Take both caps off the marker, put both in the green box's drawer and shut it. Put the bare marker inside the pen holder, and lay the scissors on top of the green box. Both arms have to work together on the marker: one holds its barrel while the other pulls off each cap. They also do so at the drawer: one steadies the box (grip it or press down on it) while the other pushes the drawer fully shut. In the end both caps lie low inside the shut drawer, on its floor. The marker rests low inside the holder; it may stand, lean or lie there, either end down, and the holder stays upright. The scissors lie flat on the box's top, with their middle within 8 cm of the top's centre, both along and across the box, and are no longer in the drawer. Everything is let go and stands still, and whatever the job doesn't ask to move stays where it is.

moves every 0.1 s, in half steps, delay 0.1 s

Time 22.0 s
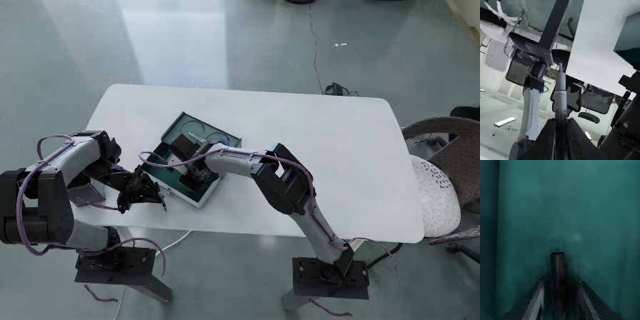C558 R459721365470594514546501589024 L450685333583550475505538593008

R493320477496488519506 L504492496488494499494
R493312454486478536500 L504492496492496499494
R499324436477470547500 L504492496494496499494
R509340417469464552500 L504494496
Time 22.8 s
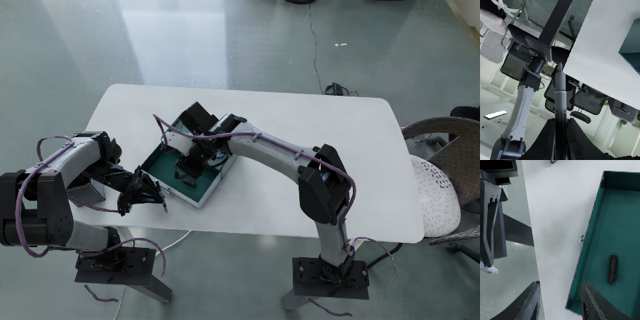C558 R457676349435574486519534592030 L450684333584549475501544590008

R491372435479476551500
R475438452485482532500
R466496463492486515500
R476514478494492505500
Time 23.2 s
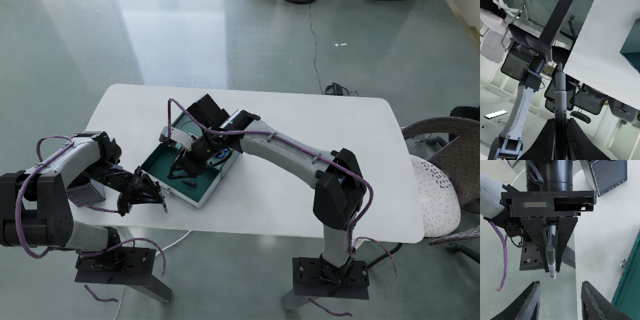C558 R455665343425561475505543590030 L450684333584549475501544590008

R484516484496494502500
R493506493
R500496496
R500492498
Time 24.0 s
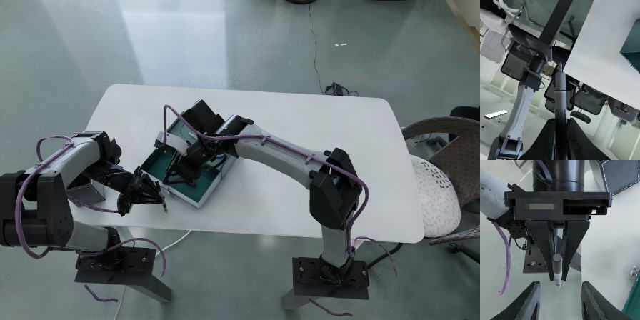C558 R452667340425560472501545590030 L450684333584549475501544590008

R502494500
R502496502
R502496502
R500496502
R500496500
R500496500
R500496500
R500496500
R500496500
R500496500
R502496502
R500496502
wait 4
R482508500502504500500
R464518500504506502500
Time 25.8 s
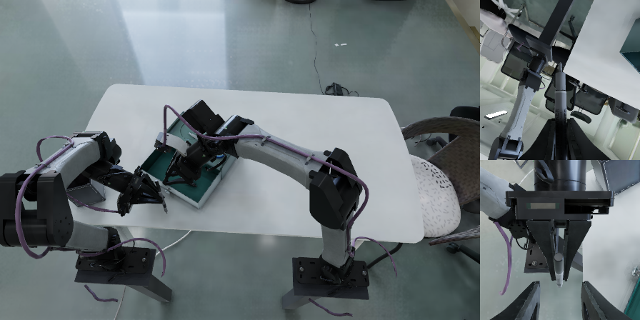C558 R452667340425559471501545589030 L450684333584549475501544590008

R455530495504504500500
R452546485
R465548490500500496500
R477544496498500496500
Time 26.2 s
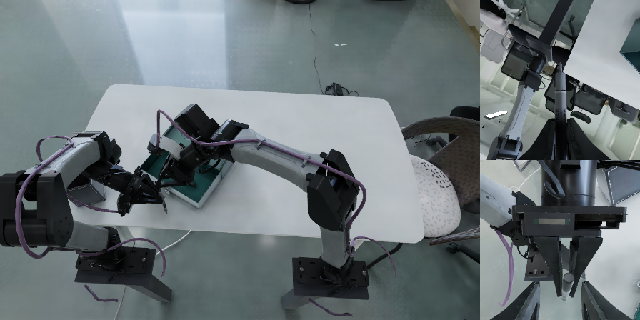C558 R447667337423558472500544590030 L450684333584549475501544590008

R488538503497500494470
R492534503497502494470
R492530499496500496489
R491528495498498496494 L500502504
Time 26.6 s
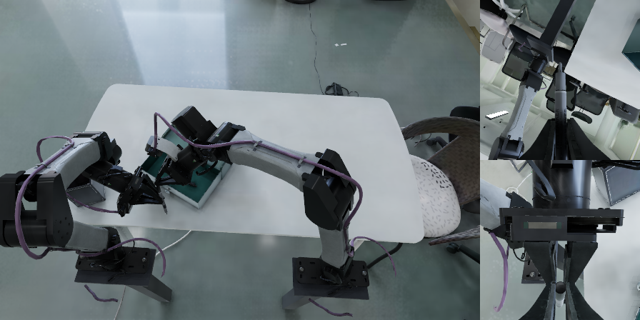C558 R446669338423558473502543590007 L450684332584549475502544590008

R491528495498498496494 L500502504
R491528495498498496494
R496510502497496494494 L501510506504500500494
R499490510497496494494 L503518506506500499494
R500474516497496494494 L504522504506500497494
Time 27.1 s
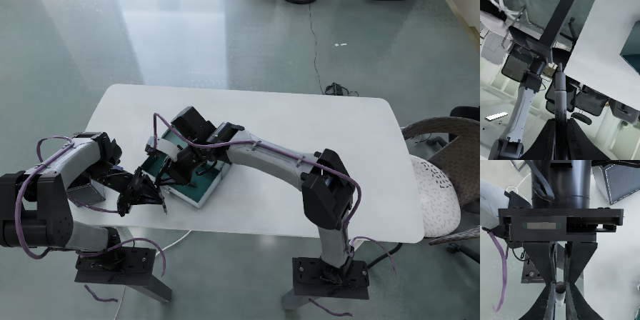C558 R446670339425560472502544590007 L450685332583549475501543590008

R498456520 L504524500
R497440526 L504528496
R493424529503500508494 L501532492506504503494
R490410533505500513494 L499538490509506507494
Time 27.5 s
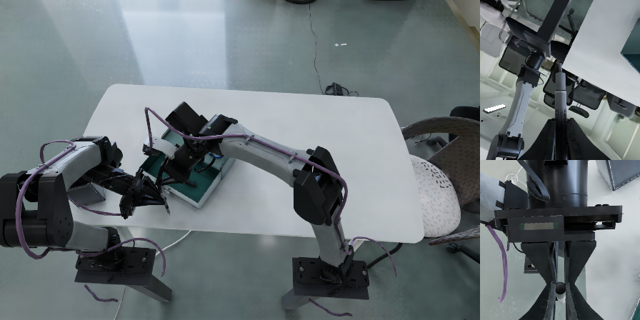C558 R447671339432566468505548588007 L452685332587544478499545589008

R488396539508500519494 L497544486509508509494
R481380546513502527494 L492550481509512513494
R474364555516504535494 L489556475510516517494
R469370550514506539494 L487554471508520521494
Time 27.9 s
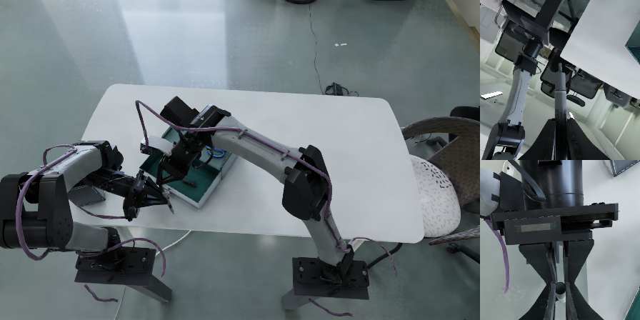C558 R445667341435568467506548587007 L453687332589541480498547588008

R480398534510506533494 L489538477506516517494
R503502526504516498494 L473508509514510517494
R514554539503528475494 L457492529522508520494
R522586558510542463494 L434476559529502523494
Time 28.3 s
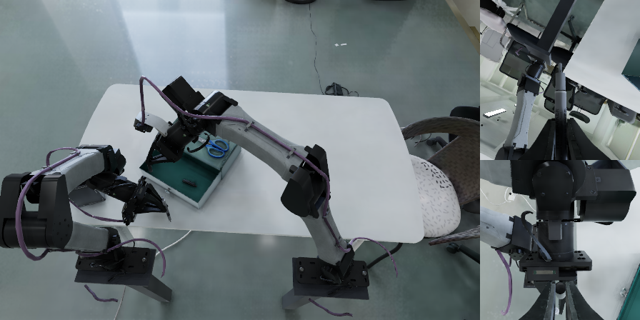C558 R442658348426562474505544590007 L451691330584549477500543590008

R526606570513550452494 L420464577531498525494
R536636571510554443494 L404462577527496527494
R540648570509556437494 L395464572525496529494
R540648572509556437494 L382470563524494534494
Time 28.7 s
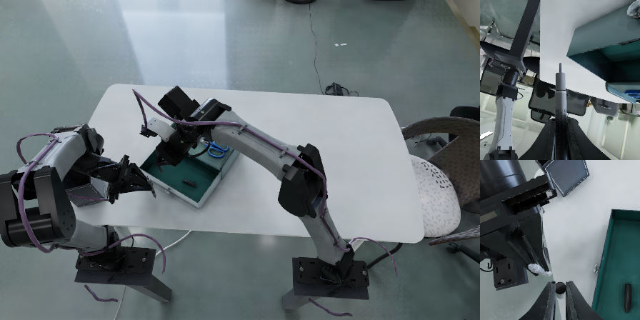C558 R445673356437577490532537587007 L438685345579561493489524596008

R538638572512554440494 L375474556522494536494
R530620569513548448494 L368482544520494536494
R525604562514542458494 L361488537518496538494
R517592546511530471494 L358494525514496539494
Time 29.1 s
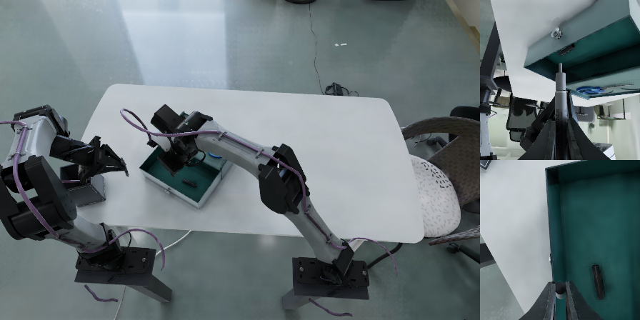C558 R447699366462592506561520577007 L416680358566575512476505597008

R513588531506520479494 L355498518512494539494
R506578521505512487494 L362504507510496537494
R502574516505508493494 L369508502508496537494
R505566512504504496494 L379508497506498536494
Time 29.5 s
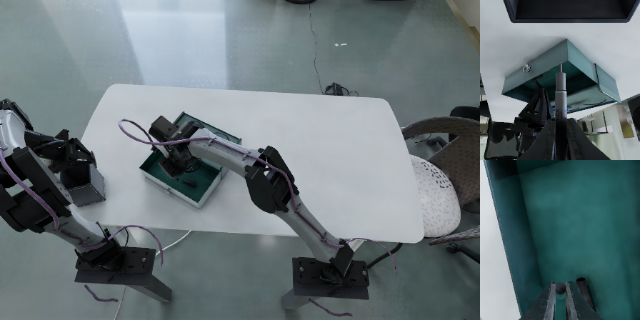C558 R447712368469595508567515572007 L394680361551583522468495594008

R509560507504504496494 L383508493506498534494
R509540507504502496518 L408504490503496526494
R513524507503502494518 L436502489502494516494
R511512507503502494514 L463500494501498512494
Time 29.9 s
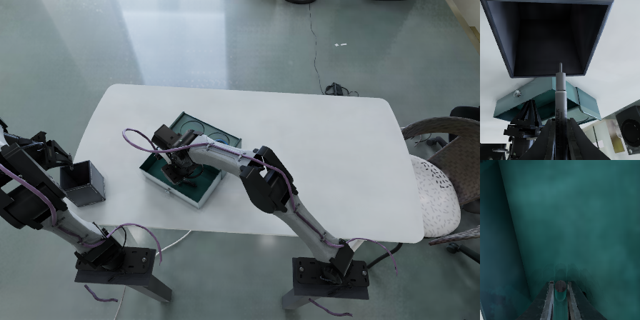C558 R448718367470595508568515572017 L382680360542587526463490593008

R513510507501502494500 L474500499501500510494
R513510505501502494500 L480500500501502508494
R513512505501502494500 L480500502501502508494
R513510507503502492500 L480500502501502508494
R513512507503502492500 L480500502501502508494
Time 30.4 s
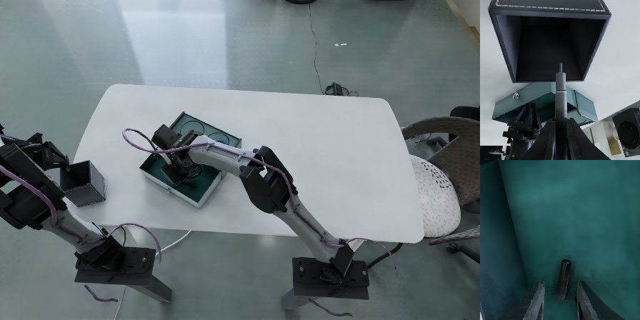C558 R447718368469595508568515572024 L380680359540588526462490592008

R513510505501502494500 L482500502501502508494
R510506503 L488502501501502506494
R508500501 L494502501
R506500501
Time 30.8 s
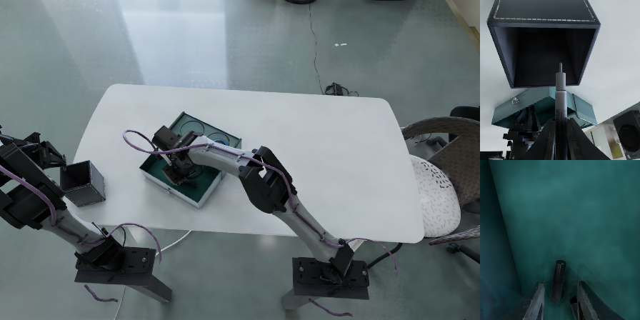C558 R448720368471595509568513572024 L378680359538589526463488592008

R506498501
R504498500
hold
hold
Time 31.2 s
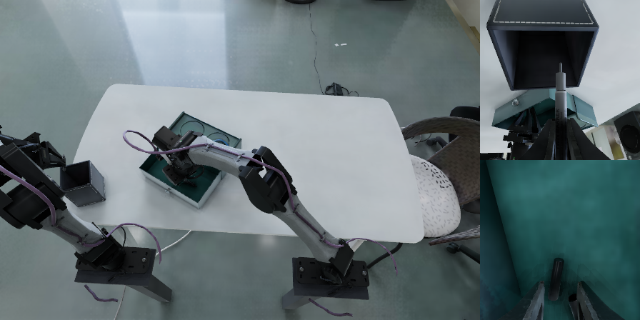C558 R449720368472596509568513572024 L378680359538589526463488592008

hold
R508440497 L496524500495498511494
R513380493502502502500 L490548503492496523494
R502334500507512509500 L494570501487498530494
R487300509514520519500 L500576500487498532494
R480326478517550530477 L496572504488498534494
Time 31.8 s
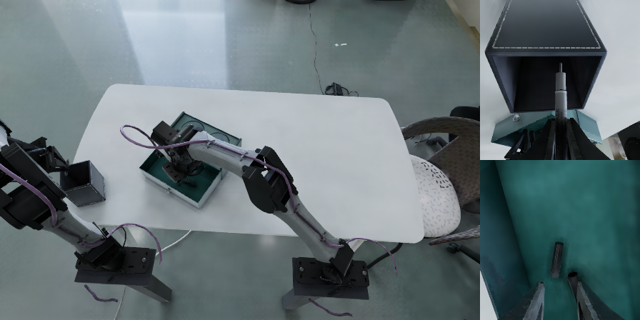C558 R449707368473596511571513569024 L378690359529593520465491593008

R479376438518576534477 L492572505490498533494
R487438383512590533492 L492572505490498533494
R472460366512594537500 L492572503490498533494
R468488391514584539500 L496570500489498529494
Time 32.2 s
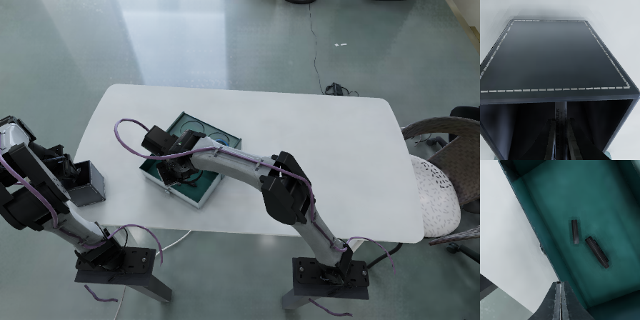C558 R450697351473593525589514543000 L379702359518598513469493595008

R472504425514574537500 L498570500488498523494
R481550476513556527500 L500562500490498519494
R489588511510540515500 L502558498492498515494
R499590528507526507500 L507552493491500511494
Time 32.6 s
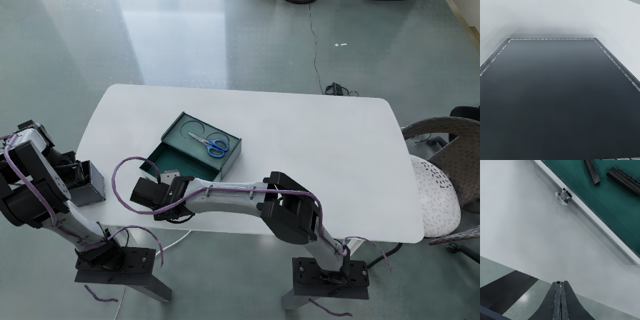C558 R450707338475590536596519520000 L379711359509599508470495595008

R507592523506518499500 L511548489491500507494
R506556517504512502500 L507532493492500505494
R496518517507508505500 L504518496494500505494
R488494515507506507500 L502514496496500502494
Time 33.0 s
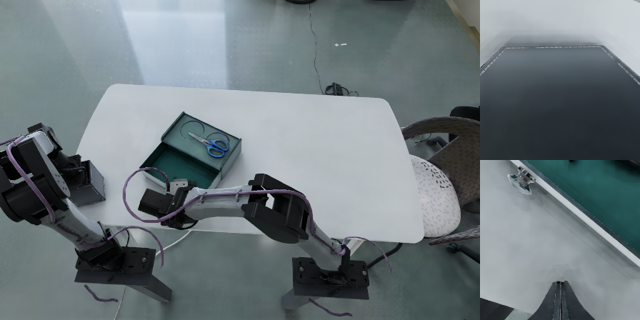C558 R453719339480591536598516514000 L379715359506600506471496596008

R488490515507504507500 L498512500498502504494
R491492513507504505500 L498512500498502504514
R491492513506504503500 L500512500498502502509
R493494511504502504500 L500512498498502502506
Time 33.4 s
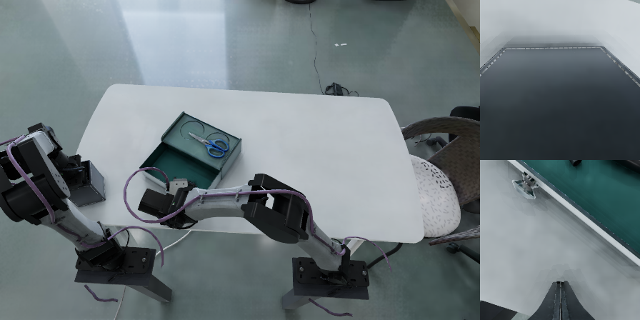C558 R451719340479590538598518513000 L378715360505600507471495596018

R495496509 L503510494
R494496505 L505510493
R496498502 L506510495
L503510494
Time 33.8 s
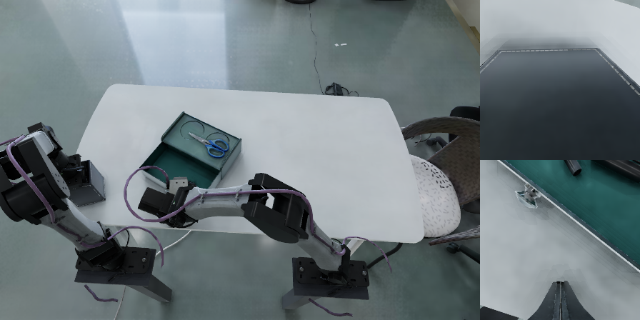C558 R451718341478589540597518512000 L378715360505600507471495596016

L525476485498502484500
L544440475502502466500
L546400477509498455500
L536366484517494452500
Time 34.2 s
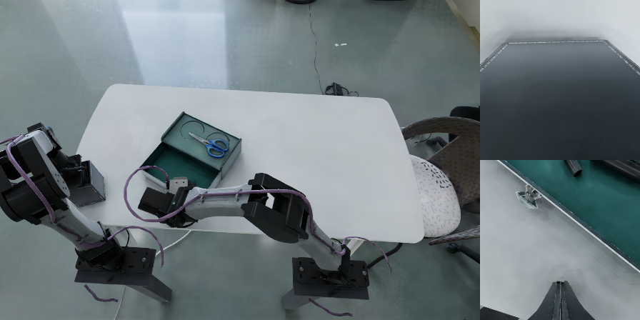C558 R451718341478589540597519512000 L381711357515599506472499596016

L518352500524490459500
L515354504526488465500
L545400523518498482500
L575440542512506501500
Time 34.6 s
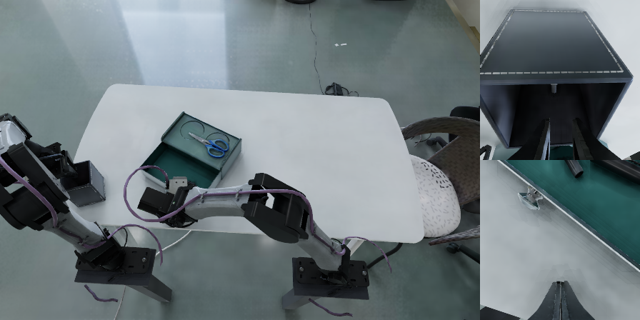C558 R451718341478589540597519512000 L379693360526595519466491594016

L613470560509518513500
L624482569508522521500
L619488576509520523500
L612488585511520525500
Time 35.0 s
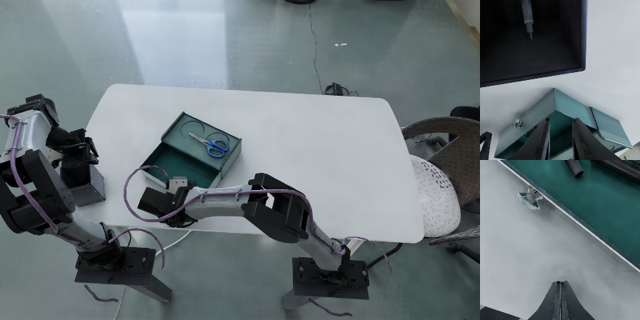C558 R451718341478589540597519512000 L401691371522596516487487598016

L610488585511520527500
L612488589511522527500
L614488588513522525500
L616490588514522523500
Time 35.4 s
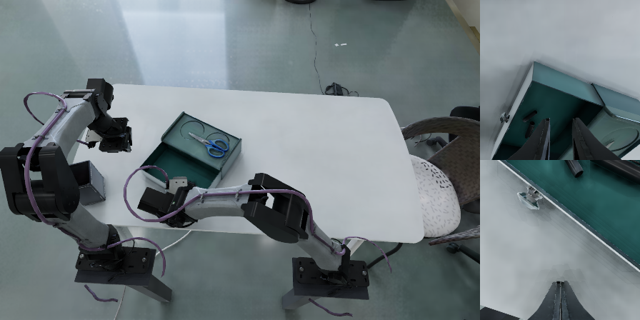C558 R451718341478589540597519512000 L420692381514598514508485599016

L607504583514514517500
L599518578513508511500
L584536567510498503500
L577546562510494499500
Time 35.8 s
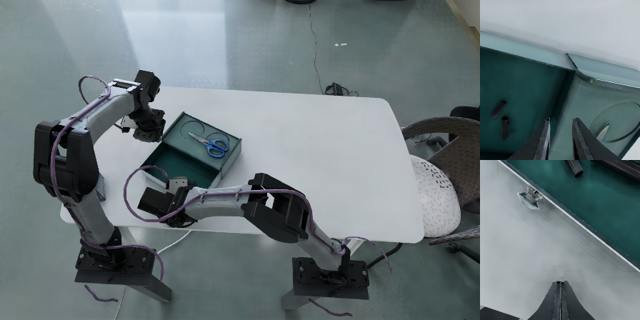C558 R451718341478589540597519512000 L441698393507599515524483596016

L560542552510494497500
L547534547510498497500
L526530531508498497500
L510532519506496499500
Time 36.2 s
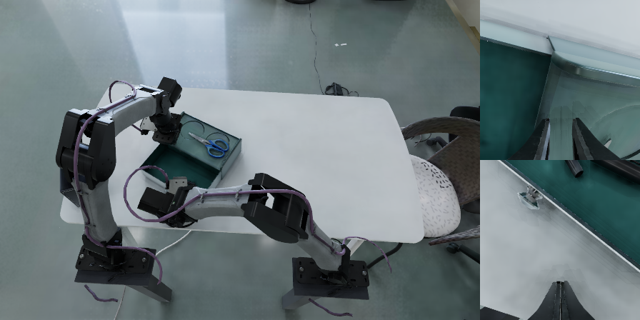C558 R451718341478589540597519513000 L448709398507599515525484596016

L505524512506496499500
L505530510506496499500
L505528510
L505528510
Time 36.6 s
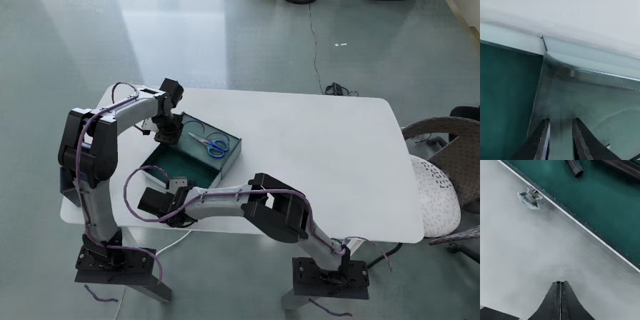C558 R451718341478589540597519513000 L448709398507598516525483595016

L505528510
L503528510
L503528508
L503528508
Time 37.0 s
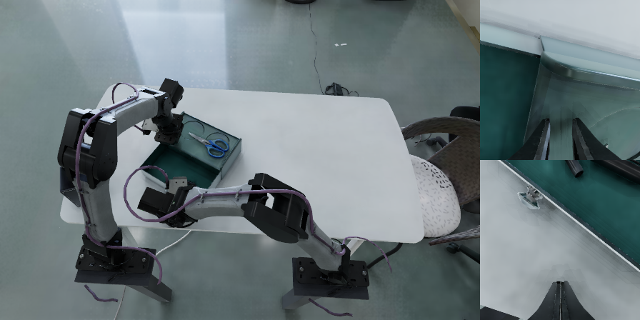C558 R451718341478589540597519513000 L448708398507598517525482595016

L503528506
L503528506
L503528506
L502530504
R504478516502498504500 L502530504
R505456532503494510500 L502530504
R515458545503494508500 L502528504
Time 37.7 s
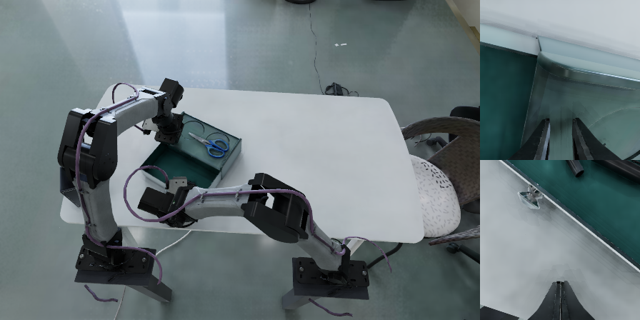C558 R451718342478589539597518514000 L449708398507598518525481595016

R522458552505496508500 L502528504
R528460557511500505500 L502528504
R535464561516502502500 L502530504
R539466566518504500500 L502528504
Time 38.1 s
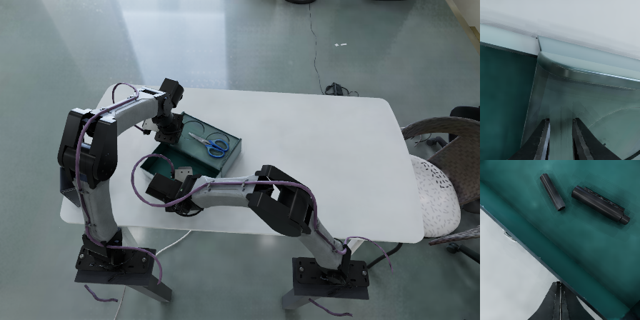C558 R455717350478589540597518514000 L449708398507598518525481595016

R544466576520506498500 L502528504
R549464581522508496500 L502530504
R551464581522508496500 L502528504
R551464579522508496500 L502530504
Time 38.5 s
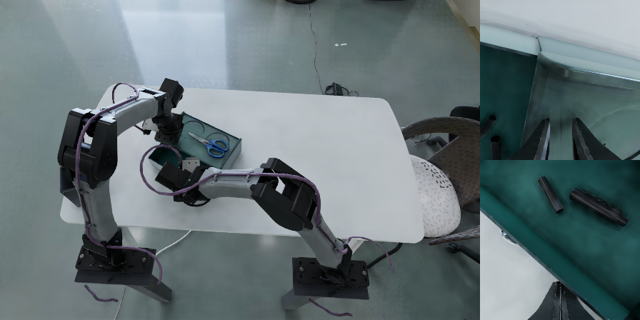C558 R461717361481587545598515512000 L449708398507598518525481595016

R551464577522508496500 L502530504
R545464568520508498500 L502528504
R540464558518506498500 L502528504
R531466547514504500500 L502528504
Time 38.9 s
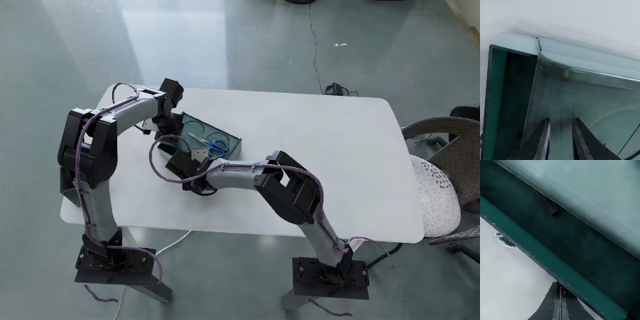C558 R468717371486585550599511510000 L449708398507598518525481595016

R524464540512504501500 L502528504
R522464534510504503500 L502530504
R519466530509502505500 L502528504
R516476520506504503500 L502530504
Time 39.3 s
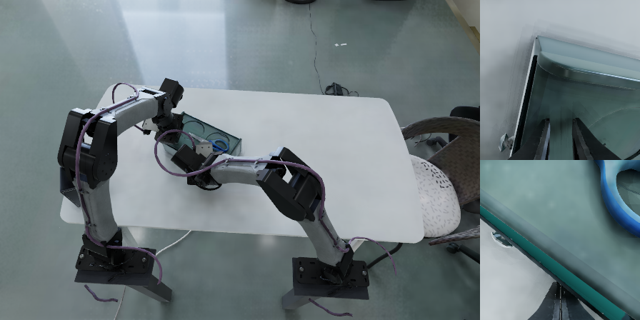C558 R471717375487585551599510510000 L449708399507598518525481595016

R513486513504504502500 L502528504
R513496509504506500500 L502530502
R515508506504506498500 L502530502
R505478489504510502500 L493488495498498500500
R493448473506512503500 L487446487498500500500
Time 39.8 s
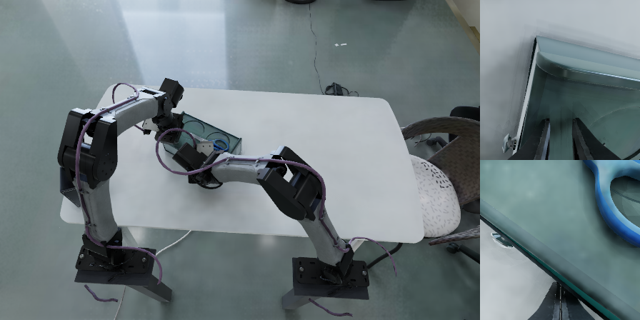C558 R471717375487585551599510510000 L449708399507598518525481595016

R488436449504512500540 L486414483500502496500
R478422430504508498540 L490380485503504492500
R470406431504506500525 L473374475510506483525
R475400438504506500500 L456384461516506478525
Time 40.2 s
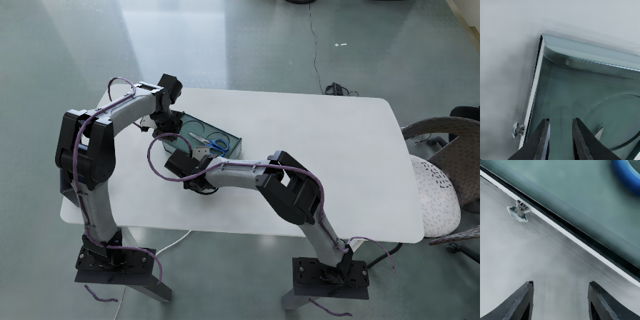C558 R467713366490586550599507509040 L448699398509598518526480594027

R481412458504506502500 L432408445518504476513
R489428469506506503500 L425430438520504476500
R500448482506506503500 L436460451512500481500
R505458493506506503500 L450478463507496487500
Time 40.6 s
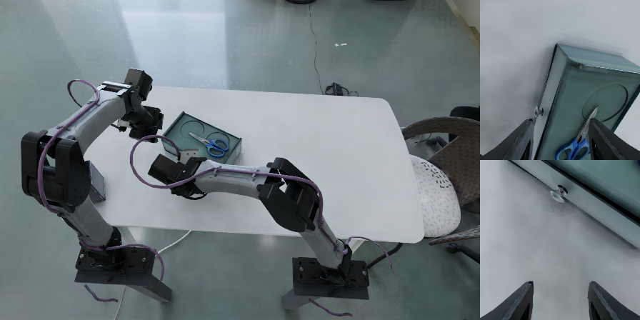C558 R462706360490586550599507509040 L434689388516596525522472593040

R506458499507506505500 L478486484505498491500
R504458504509506505500 L493488493505500491500
R502458504509506507500 L502480500507500493500
R502456504509504507500 L502476504509500493500
